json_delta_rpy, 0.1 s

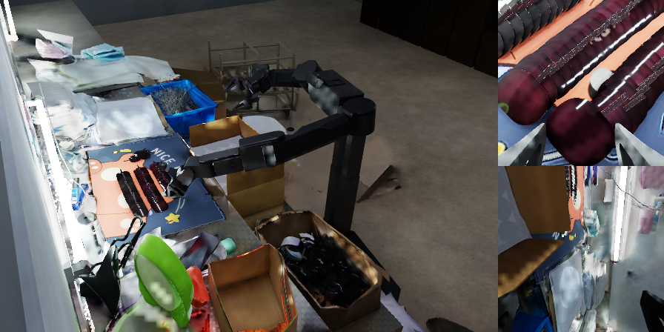R 374 -238 237, 93 2 -37, 37 -1 93, 99. L 716 77 49, 41 -39 -82, -55 -83 12, 57. Camera 914 1482 1116, -28 -78 -56, -94 34 0

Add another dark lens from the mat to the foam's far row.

{"right": {"grip": 1.00}, "left": {"grip": 0.53}}
